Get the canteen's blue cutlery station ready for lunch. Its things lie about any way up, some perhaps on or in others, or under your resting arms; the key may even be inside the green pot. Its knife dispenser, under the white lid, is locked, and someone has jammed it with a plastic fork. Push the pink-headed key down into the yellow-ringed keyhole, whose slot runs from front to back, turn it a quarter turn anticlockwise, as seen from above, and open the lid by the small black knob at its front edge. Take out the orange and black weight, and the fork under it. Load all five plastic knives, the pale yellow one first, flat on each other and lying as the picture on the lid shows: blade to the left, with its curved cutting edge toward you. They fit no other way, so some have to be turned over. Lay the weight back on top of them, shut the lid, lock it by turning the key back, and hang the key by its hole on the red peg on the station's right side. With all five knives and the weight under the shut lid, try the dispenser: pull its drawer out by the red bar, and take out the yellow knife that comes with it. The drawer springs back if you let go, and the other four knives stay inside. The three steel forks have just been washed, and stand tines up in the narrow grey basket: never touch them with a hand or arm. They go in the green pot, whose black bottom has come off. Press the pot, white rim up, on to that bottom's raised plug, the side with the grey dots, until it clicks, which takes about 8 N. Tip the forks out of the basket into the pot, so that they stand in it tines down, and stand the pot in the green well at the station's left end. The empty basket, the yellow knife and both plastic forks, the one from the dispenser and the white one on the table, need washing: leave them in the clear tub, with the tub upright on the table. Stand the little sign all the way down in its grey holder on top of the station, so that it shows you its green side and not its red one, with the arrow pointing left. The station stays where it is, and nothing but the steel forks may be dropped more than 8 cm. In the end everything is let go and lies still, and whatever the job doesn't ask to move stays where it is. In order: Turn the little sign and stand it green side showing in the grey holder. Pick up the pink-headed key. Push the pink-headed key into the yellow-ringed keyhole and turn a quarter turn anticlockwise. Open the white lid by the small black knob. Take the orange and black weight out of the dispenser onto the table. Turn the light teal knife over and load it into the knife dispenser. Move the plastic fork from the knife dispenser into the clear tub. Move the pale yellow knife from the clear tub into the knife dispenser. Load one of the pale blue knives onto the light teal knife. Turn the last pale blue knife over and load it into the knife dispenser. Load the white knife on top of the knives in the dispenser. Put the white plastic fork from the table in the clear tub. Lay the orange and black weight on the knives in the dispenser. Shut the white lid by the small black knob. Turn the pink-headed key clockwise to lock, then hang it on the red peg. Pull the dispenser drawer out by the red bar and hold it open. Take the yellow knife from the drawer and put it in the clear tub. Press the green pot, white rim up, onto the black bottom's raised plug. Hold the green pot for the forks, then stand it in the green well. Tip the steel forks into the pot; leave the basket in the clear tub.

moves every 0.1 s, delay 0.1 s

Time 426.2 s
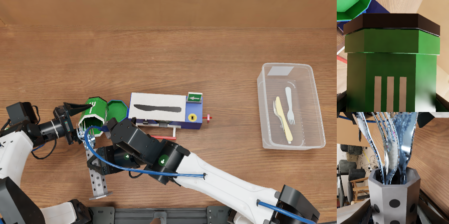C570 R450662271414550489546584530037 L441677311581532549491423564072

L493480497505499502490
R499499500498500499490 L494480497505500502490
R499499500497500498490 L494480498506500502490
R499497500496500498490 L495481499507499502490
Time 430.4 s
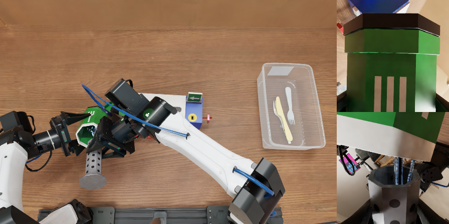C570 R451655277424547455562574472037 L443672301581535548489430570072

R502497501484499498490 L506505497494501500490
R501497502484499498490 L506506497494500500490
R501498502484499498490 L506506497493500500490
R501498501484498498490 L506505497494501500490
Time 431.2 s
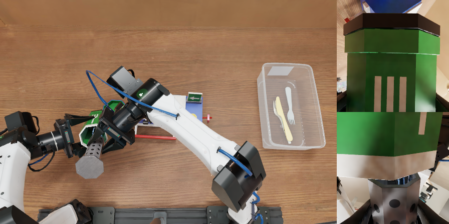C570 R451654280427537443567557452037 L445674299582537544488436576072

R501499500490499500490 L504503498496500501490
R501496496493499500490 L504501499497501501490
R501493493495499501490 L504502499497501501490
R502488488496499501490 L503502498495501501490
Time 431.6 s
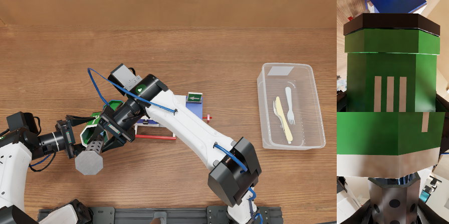C570 R452653281427534440567553448037 L446675299582538543488438578072

R504483484497499501490 L503503498494501500490
R506476480 L503504499493501500490
R507469475 L502504500493501500490
R508464470500498503490 L502504500492501500490
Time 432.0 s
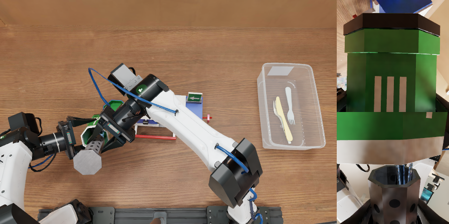C570 R452651280427533440567550446037 L446676298582539542487442580072

R509464469 L502504500492501500490
R509469471 L501502502493501500490
R508475474 L501501503494500500490
R507479477 L500500504495500501490
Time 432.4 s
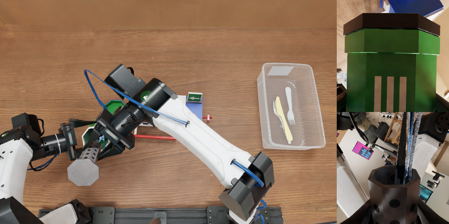C570 R453641273427532440566552447037 L447678296583540538486449585072

R506485482 L500498504497501501490
R505487484 L500498504497501501490
R505488485 L500498504497501501490
R506486484 L500497505
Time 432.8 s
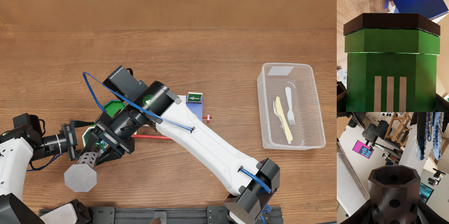C570 R454637270427531439567551446037 L447679296584541537485452587072

R506485484 L500497505
R506484484 L500496505498501502490
R506485484 L500497505497501501490
R505485485 L500497505497501501490
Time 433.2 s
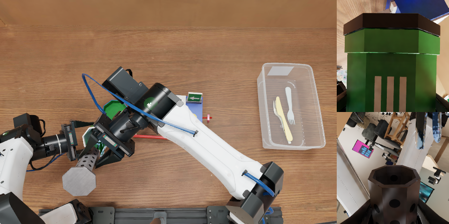C570 R454635268427531439567550445037 L447679296584541536485453587072

R505488487 L500497505
R505490489 L500497504
R505491490 L500497503
R504492490 L500497503
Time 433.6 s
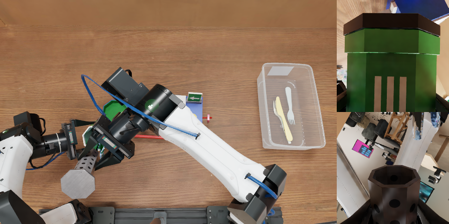C570 R455634267427531439567550445037 L447679296584542535486455588072

R504492490 L500498502
R504492490
R504493492
R503497495
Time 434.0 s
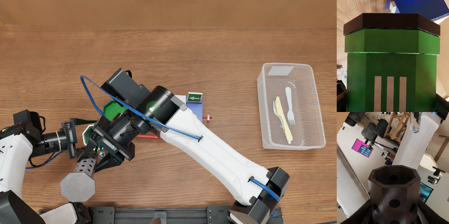C570 R455632266427531439567552446037 L447678297584543535486455588072

R501502499
R500505500
R500505500
R500505500
R500505500
R500505500
R500505500
R500504500
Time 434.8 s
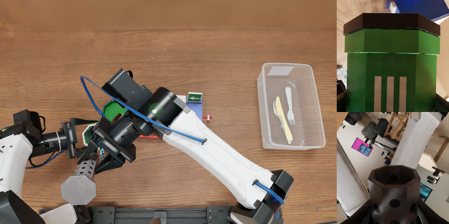C570 R456631265427531439566553447037 L447678297583543535486455588072

R500503500
R499502500
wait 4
R508494498503502499490 L500503515494501499490
R517488495505504499490 L501507529488502497490
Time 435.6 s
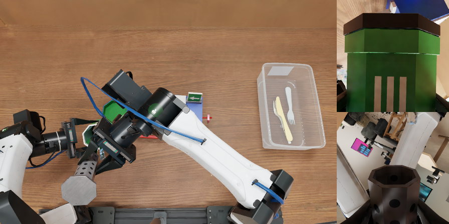C570 R456632265427531439567552447037 L447678298584543534487456589072

R518486494506504500490 L501508528488501497490
R527489502511506501490 L500509527486501497490
R534500511513508499490 L500508528485501497490
R534507517514509498490 L500508529486501497490
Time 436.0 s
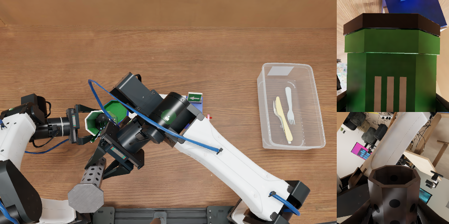C570 R462629262426536443566553447037 L447681307586543525488468594072

R534510521517509499490 L501510528485501497490
R536511521519508499490 L501509529484501497490
R536510519518507498490 L501509528485501497490
R536509520519506497490 L500511524487501497490
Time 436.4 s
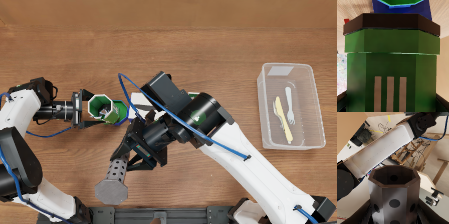C570 R474633268422546456563558448037 L448683318589543516490484598072

R537510520519506497490 L500513521488501498490
R537512520519506496490 L500514519490501498490
R538512520519505495490 L501517511493500499490
R539512520518504494490 L501520503496500500490
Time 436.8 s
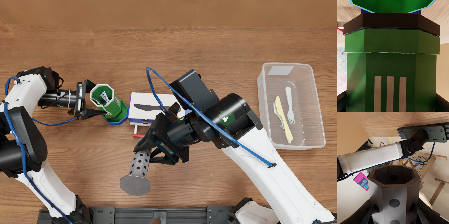C570 R486636273422555470562563453037 L448687326590542510492495600072

R539512521518504493490 L500520499497499500490
R539513521518503492490 L500516497496499500490
R540513520518502491490 L501512494495500499490
R541514520517502490490 L501509492495500499490
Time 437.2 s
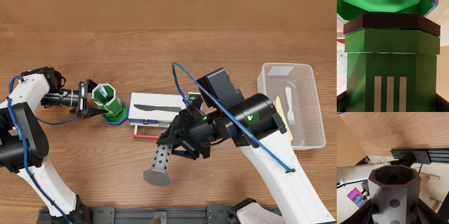C570 R498640279425564484564564458037 L447691328590542510491495599072

R542514520517501489490 L501508493496500499490
R543514520516501488490 L501506493496500500490
R543514520515500488490 L501506493496500500490
R531510513511499491490 L501506493496500500490
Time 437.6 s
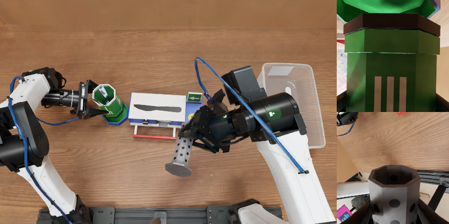C570 R511644285432573497569563464037 L447692328590542510491496600072

R531510512510499490490 L501505495
R535511514510499489490 L500503497
R542514517510500486490 L500502498
R532511512508499489490
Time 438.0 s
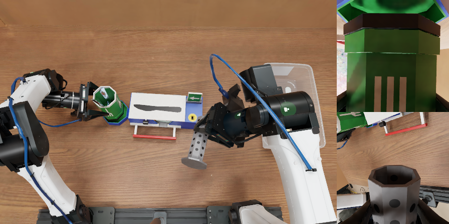C570 R521647290439579505574560470037 L448693327590542508492498600072

R532512512507499488490
R536513514506499487490
R543516517506499485490
R534514513504499488490
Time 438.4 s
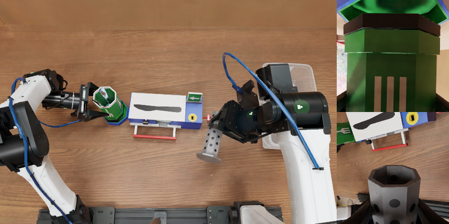C570 R531650294448584512580554474037 L448693326590542508492499600072

R534514514503498487490
R538515516502498486490
R544517520503498484490
R535512517503498487490
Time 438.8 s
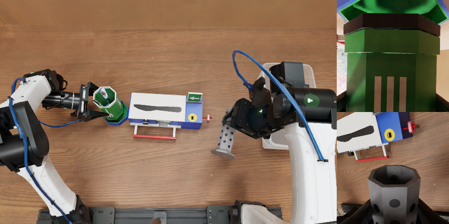C570 R539653297456588515585547475037 L448693326590542508492499600072

R536510516503498486490
R540510517502498485490
R547512521502498483490
R537508518502498486490
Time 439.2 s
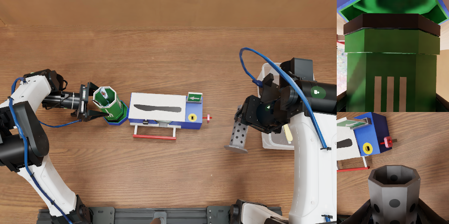C570 R551658302468593515591535477037 L448693326590542508492499600072

R538505518502497486490
R542504519502497485490
R549506523501497483490
R539505517500497486490
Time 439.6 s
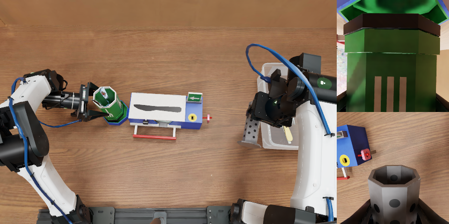C570 R560662306478596515595525479037 L448693326590542508492499600072

R540504517499497485490
R544504519499497485490
R551506522498497483490
R541505516498497486490
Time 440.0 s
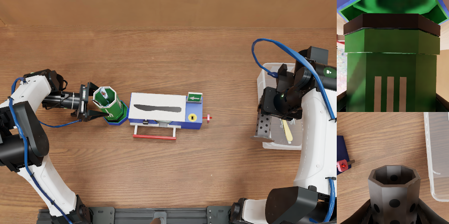C570 R570665311488599512597514482037 L448693326590542508492499600072

R541505515497497485490
R545504517497496485490
R552506520495496483490
R543505515496497486490
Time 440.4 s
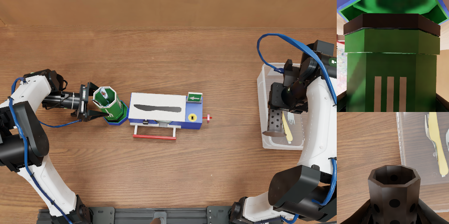C570 R580668316497600508599504485037 L448693326590542508492499600072

R543505514495497486490
R546503516494497486490
R551505517492496485490
R543506510492497487490
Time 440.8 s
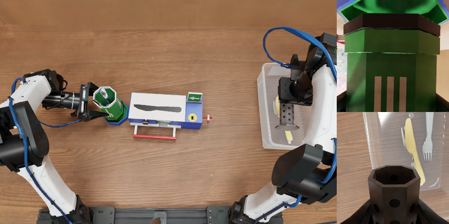C570 R590671322507600504599493488037 L448693326590542508492499600072

R538504507493497488490
R535501507494497489490
R534500508494498490490
R532502506494499490490
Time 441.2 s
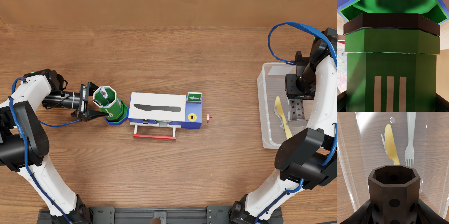C570 R598674326514599498599486492037 L448693326590542508492499600072

R529502504495499491490
R526500502496499492490
R525499502496499492490
R524499502496499492490
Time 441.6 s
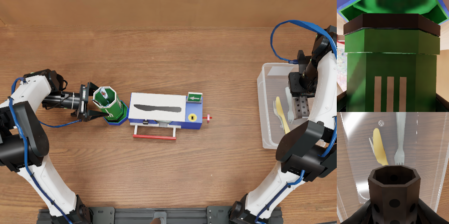C570 R603676327518598495598482495037 L448693326590542508492499600072

R523500502496499493490
R523501501495500493490
R521500500496500493490
R518499500497500494490
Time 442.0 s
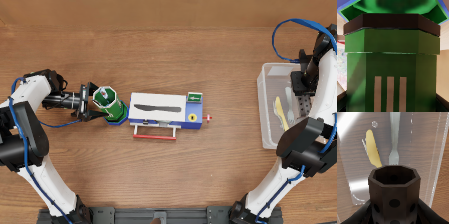C570 R605676328520598493598480496037 L448693326590542508492499600072

R516498499498501494490
R515497499498501494490
R515498498498501495490
R515498499498501495490
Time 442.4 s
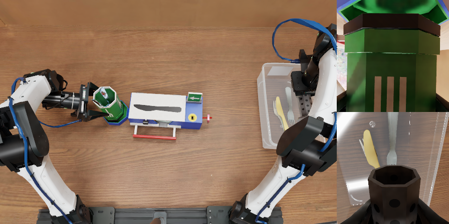C570 R606676329521598492598479497037 L448693326590542508492499600072

R512499499498501496490
R508499499499500497490
R503500499
hold
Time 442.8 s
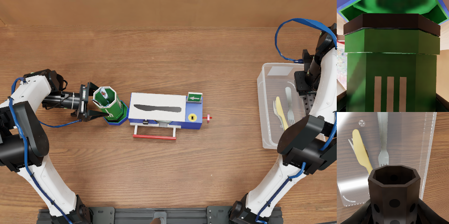C570 R609676329525596491597475496037 L448693326590542508492499600072

hold
hold
hold
L501505500
L501511500
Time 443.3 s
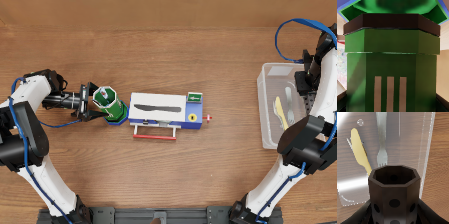C570 R610676328525596490597474497037 L448693326590542508492499600072

L501514501
L501514501
L500513501
L500512500
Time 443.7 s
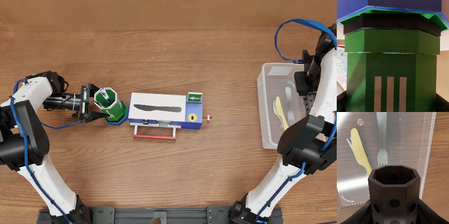C570 R610676328525596490597475497037 L448695326590542509491499600072

R500498500 L500511499
R500497500 L500509501
R500497500 L500510501
R499497500 L500510500
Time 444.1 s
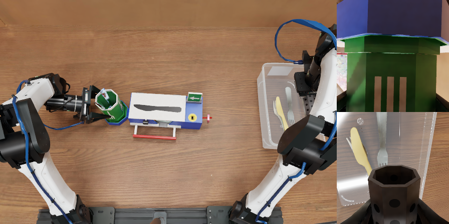C570 R610677328525596490597475497037 L448699327590542508491500600072

R499497500 L500507500
R499498500 L500504501
R499497501 L500504501
R499498500 L500504501
R499498501 L500504501
R499498500 L500504501
R499498500 L500503500
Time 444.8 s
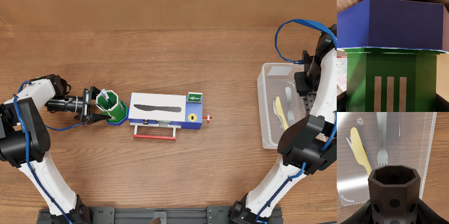C570 R610677328525596490597475497037 L448700326591542508491500600072

R499498500 L500503500
L500503500
L500503499
L500503499
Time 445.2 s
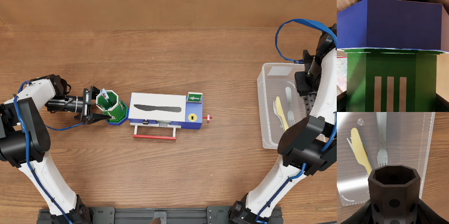C570 R610676328525596491597475497037 L448700327591541509491500600072

L500503499
L500503499
L500503499500500501521
L500503499500500501522
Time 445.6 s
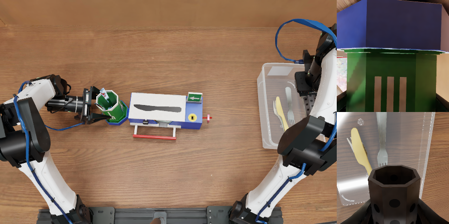C570 R610676328525596491597475497037 L448700327591541509491499600073

L500502498499501501518
hold
hold
hold
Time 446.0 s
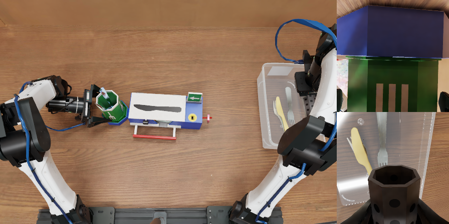C570 R609676328525596490597475497037 L448701326591541508491500600092

R500515500 L488497500
R500530501 L477494500
R499529498 L476496504504500501500
R499532496 L469496506507500502500
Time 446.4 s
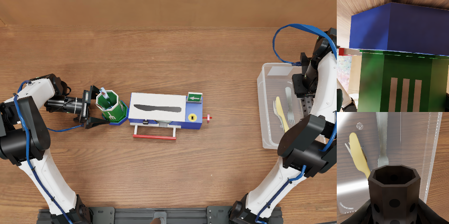C570 R610682329525596492597474496037 L446700325591541505492505600092

R500534499 L467494503507500502500
R499528498 L471495503507501502500
R499529497 L469494501511502504500
R500531499 L468491498514504506500
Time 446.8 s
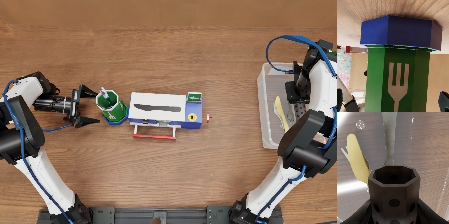C570 R610693328525596491597475497037 L438699324591541506492503600092

R500534498 L466487495519506509500
R499534497 L464484493523507511500
R499523498 L467479491526509513500
R499515497497500501490 L468472492529510515500
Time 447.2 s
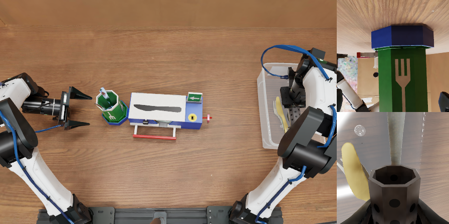C570 R610701329526596493596474496037 L429698321589545507496492600092

R499512498497500501490 L470468491530511516500
R500511498497500501490 L472469490530511517500
R500511498497500501490 L474472489529511517500
R500511498497500501490 L477473487527512517500
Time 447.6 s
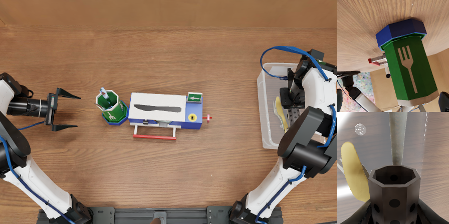C570 R610702328526596493597474496037 L422691318583554511508468594092

R500511499497500501490 L480476485526512517500
R500510499497500501490 L481478484525512517500
R500508499 L482479483525512517500
R501502500 L483479484524512517500
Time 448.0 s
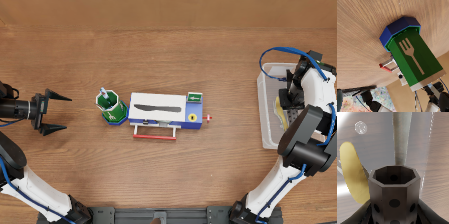C570 R609705328525596491597475497037 L416686314576563516524450583092

L485480483524512518500
L486480483523512519500
R501498501 L487481483522512519500
L487481483522512519500
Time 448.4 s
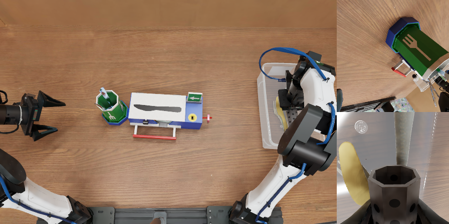C570 R609705328524596490597475497037 L413681310568570522541439568092

R501498501 L488483483521512520500
L488484482521512520500
R501498501 L489484482520513521500
R501498501 L489484482519512521500
